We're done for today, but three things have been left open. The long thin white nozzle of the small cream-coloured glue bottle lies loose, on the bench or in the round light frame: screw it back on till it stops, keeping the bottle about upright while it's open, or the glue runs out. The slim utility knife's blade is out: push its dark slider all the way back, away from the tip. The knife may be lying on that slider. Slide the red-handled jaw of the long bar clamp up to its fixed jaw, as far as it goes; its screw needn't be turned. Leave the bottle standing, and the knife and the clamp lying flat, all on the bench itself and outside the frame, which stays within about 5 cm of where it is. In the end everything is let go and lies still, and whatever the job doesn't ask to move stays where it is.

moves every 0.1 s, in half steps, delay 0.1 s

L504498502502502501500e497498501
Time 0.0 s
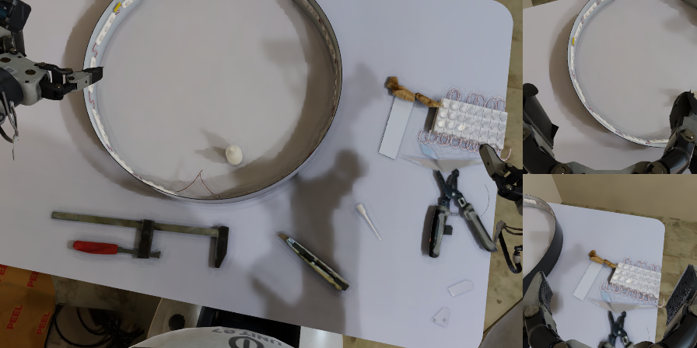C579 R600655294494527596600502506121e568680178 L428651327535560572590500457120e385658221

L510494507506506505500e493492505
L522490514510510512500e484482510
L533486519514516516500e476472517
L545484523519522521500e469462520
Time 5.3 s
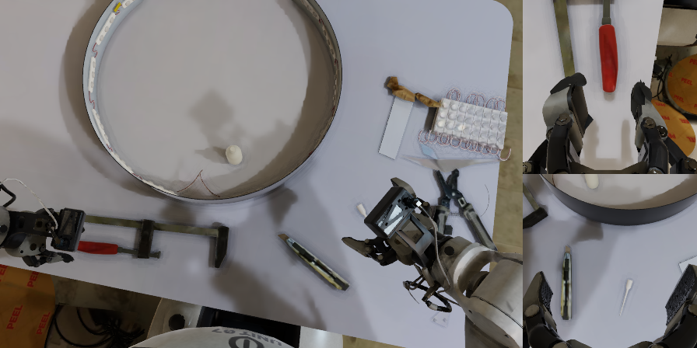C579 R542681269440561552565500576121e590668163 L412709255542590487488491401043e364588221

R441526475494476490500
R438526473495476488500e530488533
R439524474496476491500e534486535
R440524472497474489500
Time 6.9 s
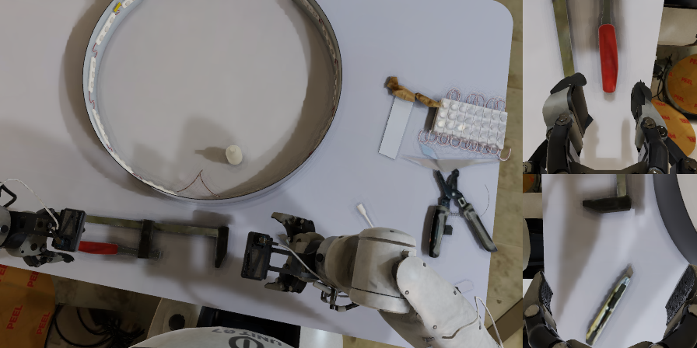C579 R505698251440580511517499598121e596667192 L412709255541590487488492401043e364589221

R488504496500496500500e514484525
R488506496499494497500e519480530
R493508496500494496500
R491506495499496497500
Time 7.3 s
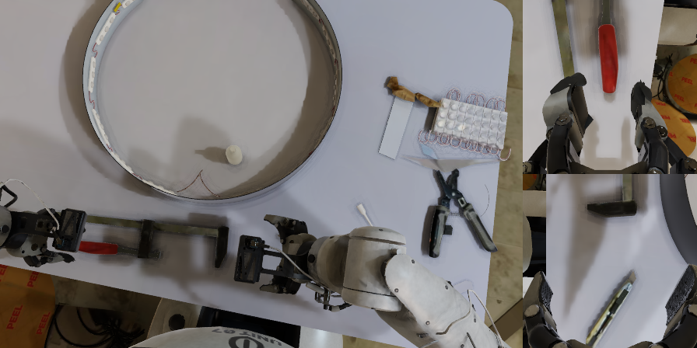C579 R503698250440580509514500599121e598665195 L412710255541590487488491401043e364588222

R493504496
R496502500e510488516
Re511488514
hold
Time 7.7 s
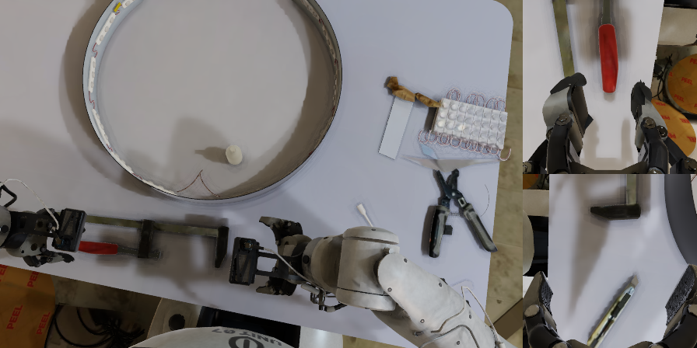C579 R501699250441580508513500599121e598665197 L412709255541590487488491401043e364588222

hold
hold
R496512500501498498460 L505510498
R488520501501498498460 L508520497
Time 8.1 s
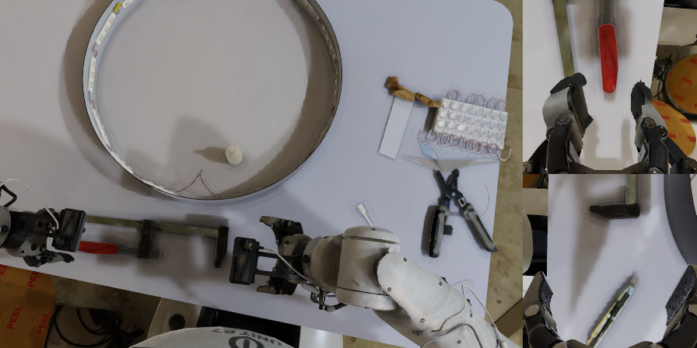C579 R501700250441581508513500599115e598664198 L412710255541590487488491401043e364589222

R477534502500500500460 L519536494
R468546502499500502460e481514506 L522546491
R465554498497500501460e478514507 L525546490
R467554499498500499460 L521542490
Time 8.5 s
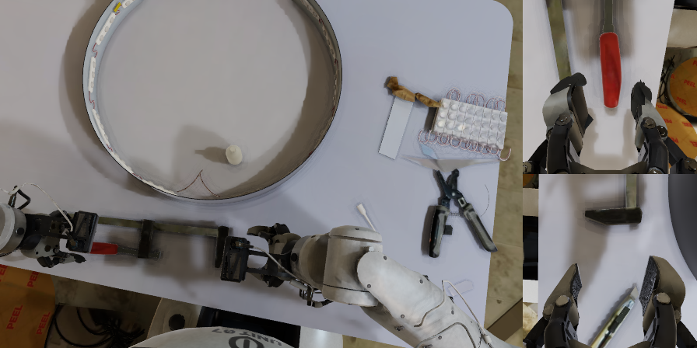C579 R497707251442581508512499599055e595667198 L415716254541590488488492401043e363595223

R466552501499500502460 L515532492
R463554497497500501466 L510524494
R468550497498500499482 L506516496499502502460
R470542498 L505510496499502502460
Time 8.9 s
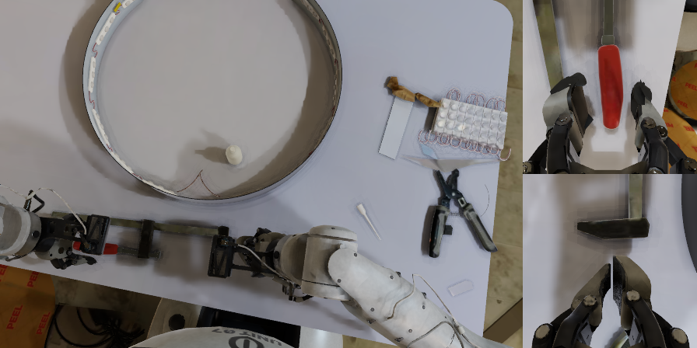C579 R491717252442581508513499599001e590670199 L418722254541590487488492401037e363601224

R479532498 L504504497500500500470
R483522498 L503502499500500500478
R487512498 L503502499500500500478
R490508497 L501502498500500500477
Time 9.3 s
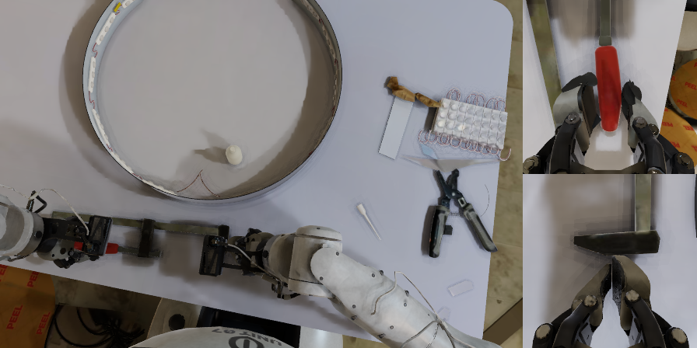C579 R487723252442581508513499599000e586672200 L418723253541590487488491401024e362602224

R495504497 L505502498
R497502496 L508500497
L513498497
L518496496
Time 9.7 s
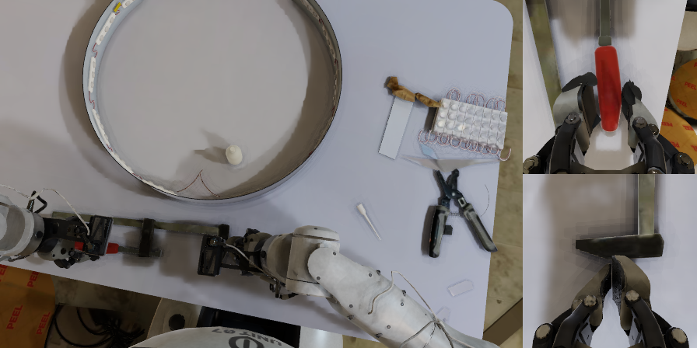C579 R486724252442581508513499599000e585672200 L418723253540591487488491401024e362602224

L530496495
L540496496
L549496496
L552498495
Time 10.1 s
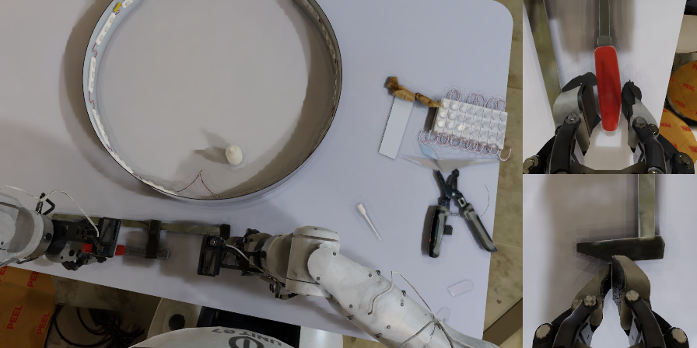C579 R486724252442581508513499599000e585672200 L423723252540591487489491401024e362604224

L552498495
L552496495
L552496495
L552496495
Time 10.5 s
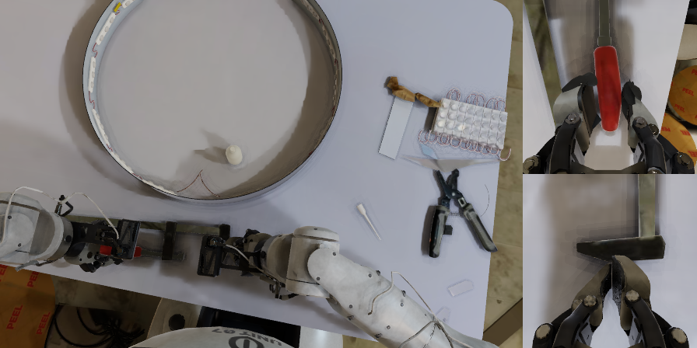C579 R486724252442581508513499599000e585672200 L431723251540591487489491401024e363609225

L552496495
L550496494
L536496496
L529496497
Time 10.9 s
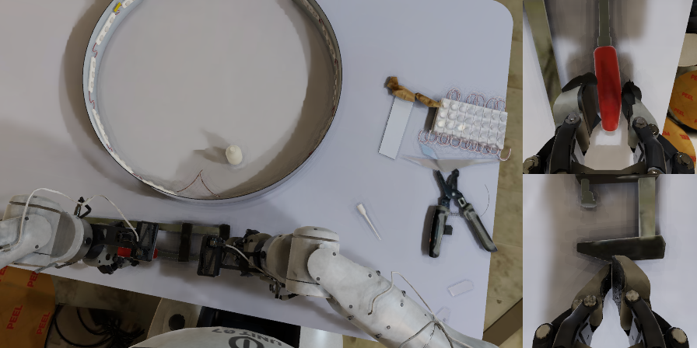C579 R486724251442581508513499599000e585672200 L439723251540591487489491401024e363614225

L529496497
L524496497
L520496497
L518496496
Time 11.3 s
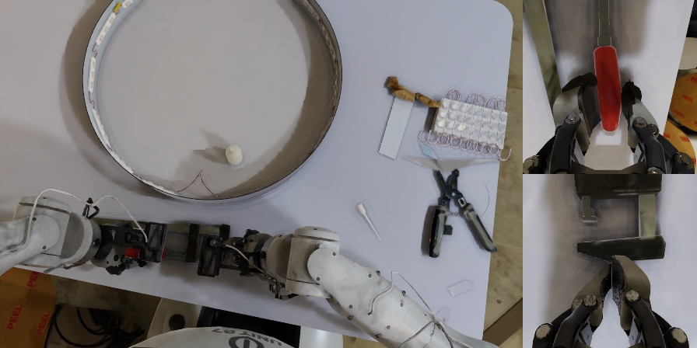C579 R486724251442581508513499599000e585672200 L442723250540591487489491401024e364616226

L520496497
L520496497
L520496497
L521498495
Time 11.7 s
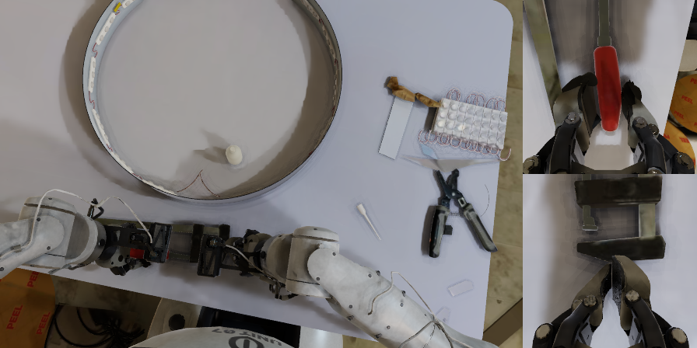C579 R486724251442581508513499599000e585672200 L445723250540591487489491401024e364618226

L518498496
L515496497
L513496497
L511496497
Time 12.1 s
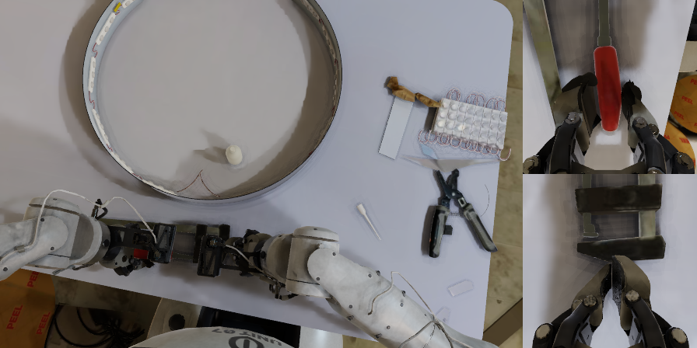C579 R486724251442581508513499599000e585672200 L446723250540591487489491401024e364619226

L511498497
L511498497
L511496497
L511496497
L511496497
L511496497
L511498497
L511498497
L511496497
L511496497
L511496497
R502498501 L511498497499502497523
R504494500 L511498497499502497523
R512482499500498500540 L508492497499502497519
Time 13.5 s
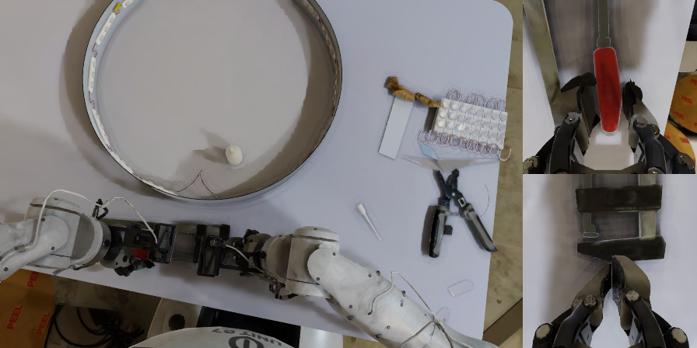C579 R486723251442581508513500599000e586672200 L447723250540591487488491401033e364619226

R522474500500498500540 L500488500501500498505
R530466502501492498536 L492472503501500498521
R534466499501484498516 L485458503500500500521
R532472503502476496505 L483444511501500498514
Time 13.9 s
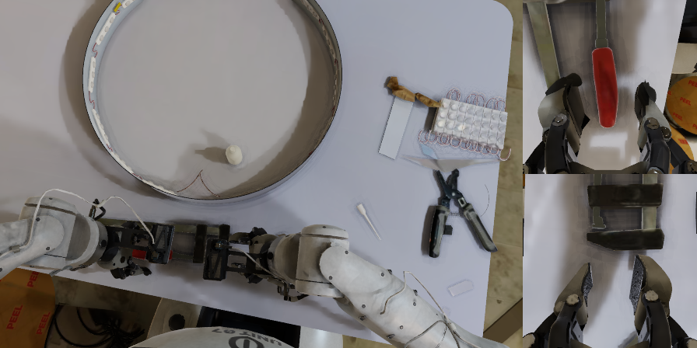C579 R489719250441581505509501600040e588671200 L446720249541590487489491401051e364617226

R532482503503470495500 L487436516502498496500
R529490504502466496500 L498436526504494497500
R529498504502464496500 L510440530503492495500
R529500504503464495500 L522446536504490493500
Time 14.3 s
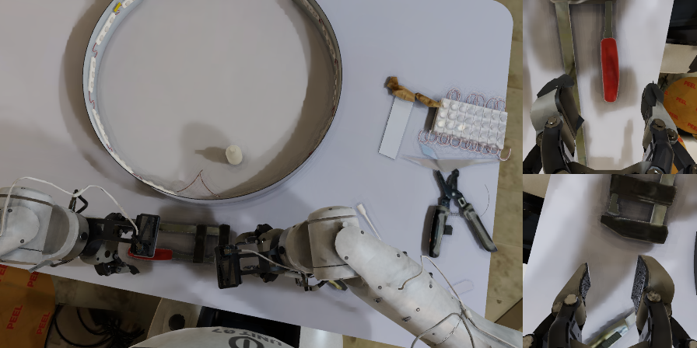C579 R494714249442581491484500599045e592666207 L444707253543589488492491401064e363605225

R528500503503464495500e515460555 L527450540505488491500
R526498502502462496500e524438573 L534456544505486491500
R531498505503462495500 L535464545505486491500
R533498506504462493500 L541472548505486489500
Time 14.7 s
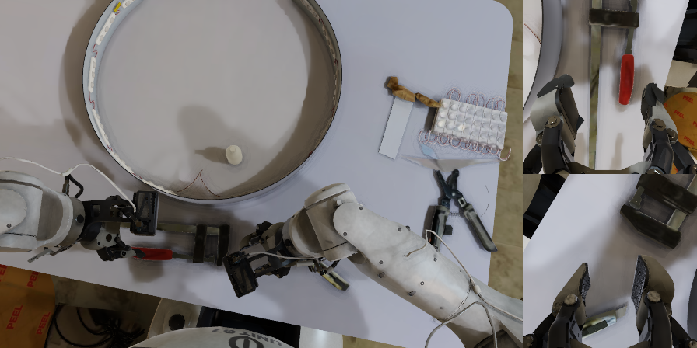C579 R498713247447581476457499590045e595656218 L449698261549587494502492400064e363603225

R538500508505462491500e508348612 L542480550505484489500
R540500509506460492500 L542486555505482489500
R539500511506460492500 L543490556506482488500
R537500507506462492500 L543492556506482488500
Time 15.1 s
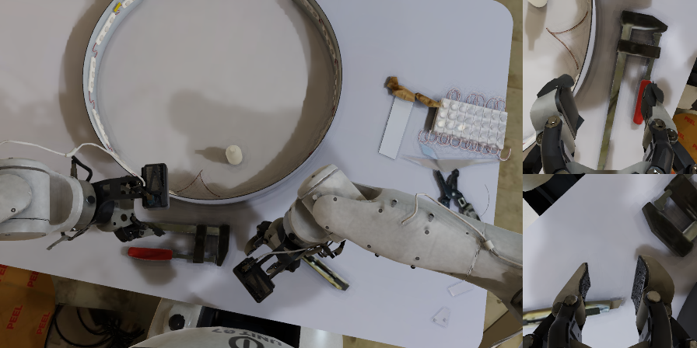C579 R502712246456582463434499575045e595631237 L457695271556583504514495401064e363609227

R534498508506462492500 L542492555504482488500
R531498505505462496500e452424541 L543498553505482489500
R529496506505462496500 L543504553508482488500
R531498505505462496500 L539516547505484489500
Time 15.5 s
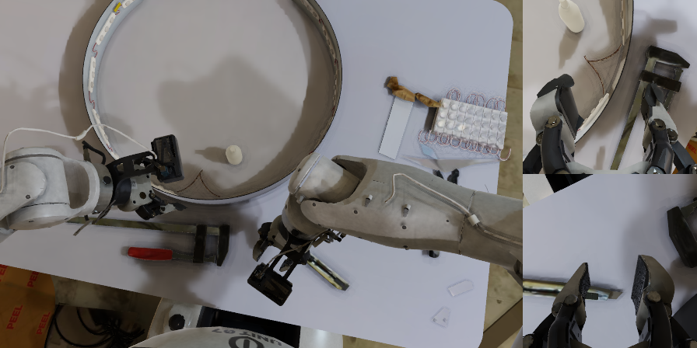C579 R508711246470584455416499554045e587616247 L465694282561578515527498404064e365619230

R525496504504462497500 L536524543505484491500
R524496501504462497500e445444524 L535532541505486491500
R523496503504462497500e436432524 L533536537505488491500
R533496506505460496500 L526534529503490495500
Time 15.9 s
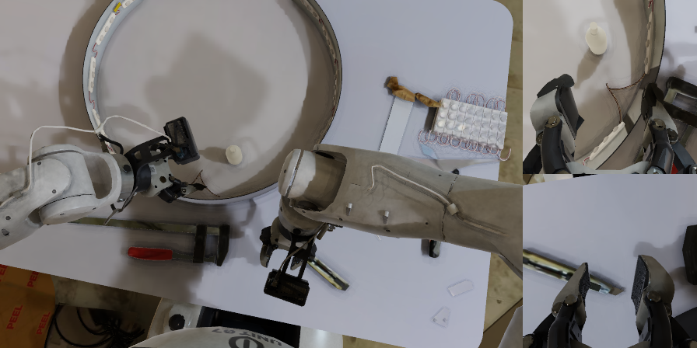C579 R512711245483585450404498529045e579608251 L472699291564573525537500407064e369629232

R530496506506462496500 L521528520502492496500
R525496504505462498500 L514516512502494496500
R522494500503462499500e445456506 L509510505
R523494498503462499500e446456504 L504506500
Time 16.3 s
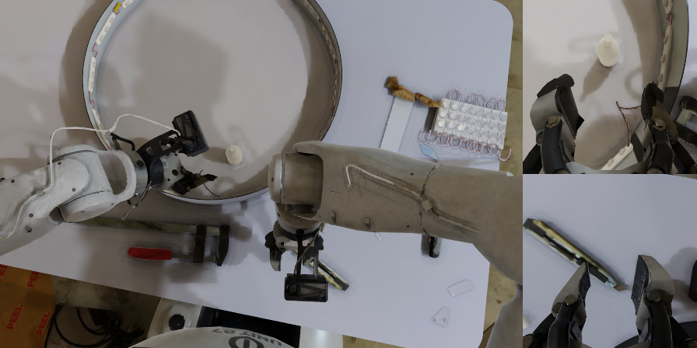C579 R517710245498586449400498501045e570600253 L476703296564571530542500409064e372636233

R529494504505460496500 L503504499
R527496500504460497500
R523496498504462500500
R523494498503462499500
